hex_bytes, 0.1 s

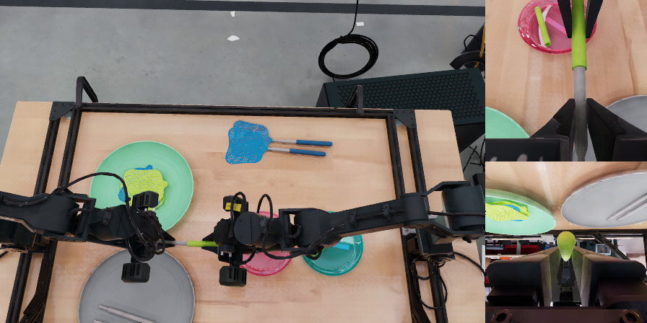R -68 885 169, -81 58 2, -3 -1 -100, 12. L -150 881 171, 68 73 -2, -4 1 -100, 9. Camera 1021, 1 93 37, 100 -1 0

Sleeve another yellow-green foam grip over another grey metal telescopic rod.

7F28058107FD7EE800FFF811800810800800800FFF
